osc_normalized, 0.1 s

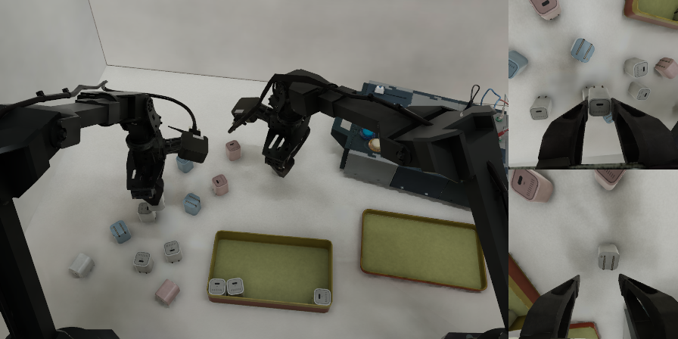R 430 -23 59, -5 -1 -100, 90 -42 -5, 52. L 337 238 87, -18 1 -98, -98 -7 18, 29. Camera -110 44 820, 57 0 -82, 0 -100 0

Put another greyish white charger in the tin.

[0.008, 0.000, -0.002, -0.005, -0.002, -0.005, -0.56, -0.053, -0.064, -0.001, -0.001, 0.017, -0.016, 0.55]
